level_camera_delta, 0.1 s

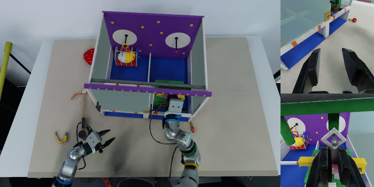R 123 783 332, 7 10 99, 100 2 -7, 13. L -145 895 179, 76 35 55, 59 0 -81, 36. Camera 1044, -1 92 39, 100 1 0

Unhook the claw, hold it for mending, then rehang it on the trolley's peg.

R501497500500500500487 L500500500500500500499
